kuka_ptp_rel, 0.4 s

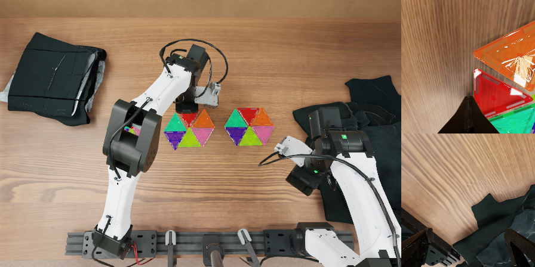R joints 0 70 50 -70 0 -52, 179 -249 114, -1 0 -100, 78 -62 -1, 85. L joints -25 135 107 -60 -1 65, 418 65 16, 3 0 -100, -100 -1 -3, 3. Camera 26 28 899, 32 0 -95, -1 -100 0

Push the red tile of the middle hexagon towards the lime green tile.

R: GRIP(85.0)
L: PTP_REL {A1 0.40, A2 0.25, A3 3.20, A4 -3.79, A5 0.27, A6 0.33}
L: GRIP(2.9)
